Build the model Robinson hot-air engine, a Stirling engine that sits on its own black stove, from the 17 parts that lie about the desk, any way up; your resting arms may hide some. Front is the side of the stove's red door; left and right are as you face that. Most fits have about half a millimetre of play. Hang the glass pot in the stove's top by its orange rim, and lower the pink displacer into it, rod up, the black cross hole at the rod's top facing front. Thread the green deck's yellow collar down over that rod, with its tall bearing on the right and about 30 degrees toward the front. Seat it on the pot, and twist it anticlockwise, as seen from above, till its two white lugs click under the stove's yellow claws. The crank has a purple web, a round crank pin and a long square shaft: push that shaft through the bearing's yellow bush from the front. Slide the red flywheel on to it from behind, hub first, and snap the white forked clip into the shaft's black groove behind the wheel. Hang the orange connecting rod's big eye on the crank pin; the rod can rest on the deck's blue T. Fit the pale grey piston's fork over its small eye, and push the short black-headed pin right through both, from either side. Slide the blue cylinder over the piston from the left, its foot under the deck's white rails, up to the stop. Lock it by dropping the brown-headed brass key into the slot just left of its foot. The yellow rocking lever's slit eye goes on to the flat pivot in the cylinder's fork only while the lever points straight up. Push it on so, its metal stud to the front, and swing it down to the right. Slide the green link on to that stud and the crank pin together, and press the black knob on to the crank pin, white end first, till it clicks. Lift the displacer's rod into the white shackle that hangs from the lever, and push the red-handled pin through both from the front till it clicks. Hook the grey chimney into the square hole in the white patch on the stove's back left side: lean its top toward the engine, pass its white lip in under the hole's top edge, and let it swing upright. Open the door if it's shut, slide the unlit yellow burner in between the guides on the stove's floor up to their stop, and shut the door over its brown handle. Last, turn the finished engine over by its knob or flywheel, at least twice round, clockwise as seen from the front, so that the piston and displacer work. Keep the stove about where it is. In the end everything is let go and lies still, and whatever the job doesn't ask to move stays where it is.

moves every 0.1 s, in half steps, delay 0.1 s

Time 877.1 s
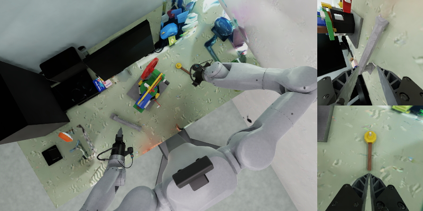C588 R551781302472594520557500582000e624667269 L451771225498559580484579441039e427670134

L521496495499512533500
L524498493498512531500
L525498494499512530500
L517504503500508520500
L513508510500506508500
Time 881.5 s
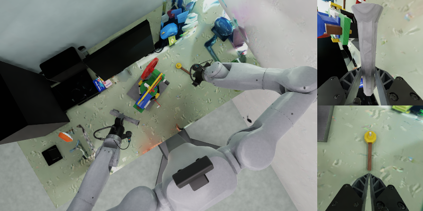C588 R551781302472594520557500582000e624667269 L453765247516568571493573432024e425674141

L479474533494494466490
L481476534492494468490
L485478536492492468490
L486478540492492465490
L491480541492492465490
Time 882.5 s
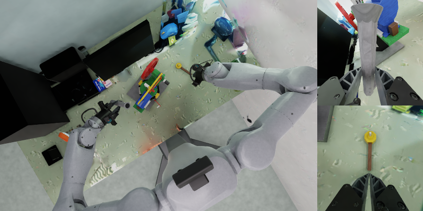C588 R551781302472594520557500582000e624667269 L452758263550559563543547423024e423682154

L529492562492492470490
L526492556494494477490
L523494545495496482490
L519494538497496486490
L519496524497498494490
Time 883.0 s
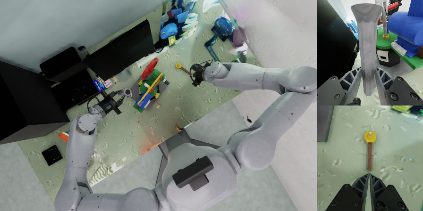C588 R551781302472594520557500582000e624667269 L459757277559551563557529423024e424689165

L520498514
L519498510
L517498505
L514500503
L514502503
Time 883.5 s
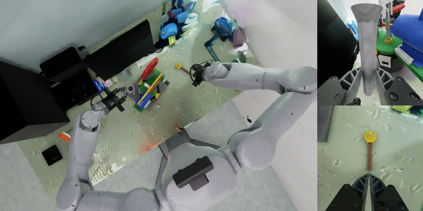C588 R551781302472594520557500582000e624667269 L462757279559551562557529423024e424691168

L514502503
L514500503501498501490
L513502501
L508502500
hold
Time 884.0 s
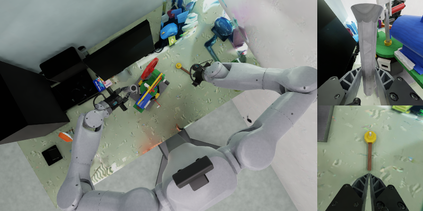C588 R551781302472594520557500582000e624667269 L465757279559551563557529423024e424691168

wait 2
L510498498
L517496497
L517498497
L510500498
L508500500
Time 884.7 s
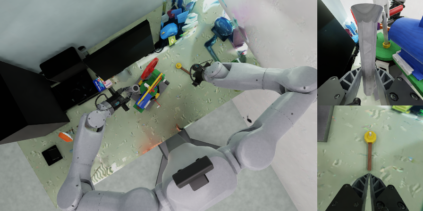C588 R551781302472594520557500582000e624667269 L468757279558551563557529424024e425691168

L510500498
L507500501
L503500506
L502500510
L502498510
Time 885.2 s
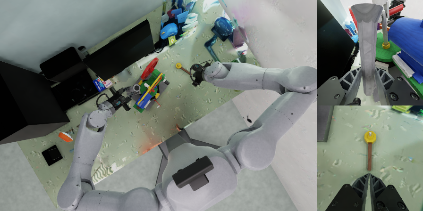C588 R551781302472594520557500582000e624667269 L469757280558551563557529423024e425692167

L499496504501490501490
L499496501501480501490
L497494497503476500490
L497494497501478499490
L497494497501478499490
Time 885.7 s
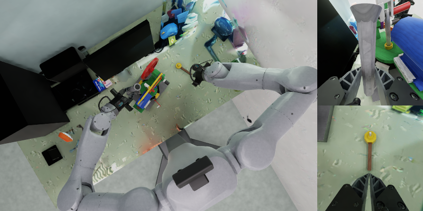C588 R551781302472594520557500582000e624667269 L469758279549551571568529432024e425691164

L496494496501478501490
L500492497501488501490
L506490500
L506492500501502499490
L503494500
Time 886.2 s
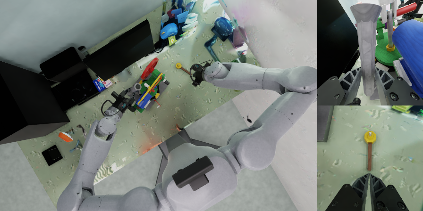C588 R551781302472594520557500582000e624667269 L470757279542551575573529439024e425691161

hold
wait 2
L501496501
L504496501504500501490
L506496500
L506496500
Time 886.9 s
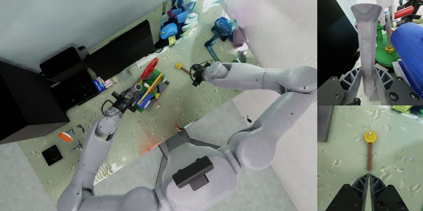C588 R551781302472594520557500582000e624667269 L470756278543550575573530439024e425691161

L501496501503500491490
L497498500503498483490
L490500499502498475490
L489502500504500470490
L493504502503500483490
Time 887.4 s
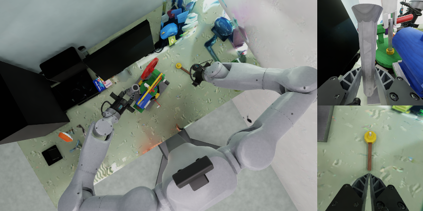C588 R551781302472594520557500582000e624667269 L469756278550541577577519440024e425693160

L493504502501500484490
L494504500504500479490
L493504502504500479490
L493506502503500480490
L494506503504500482490
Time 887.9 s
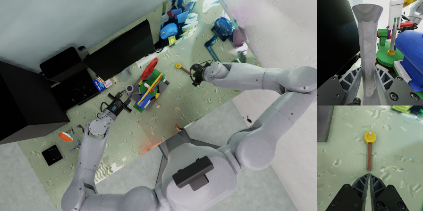C588 R551781302472594520557500582000e624667269 L467757278555531577579508440024e427696162

L494506503504500482490
L497502503501500490490
hold
hold
hold
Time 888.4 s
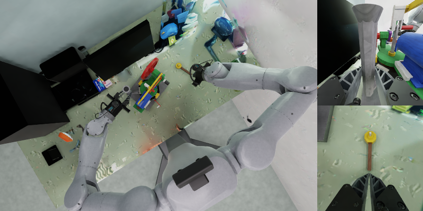C588 R551781302472594520557500582000e624667269 L466758278558525577580501439024e428698163

L501498501500500500514
L501498501500500500512
L501500501500500500509
hold
hold
hold
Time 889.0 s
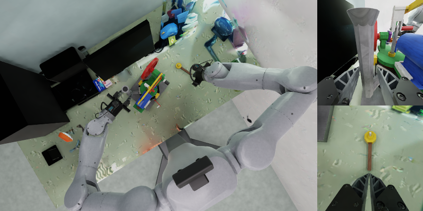C588 R551781302472594520557500582000e624667269 L466758278558525577580501439034e428698163

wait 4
R500500500500500500526
R500500500500500500526
R500500500500500500517
hold
hold
hold
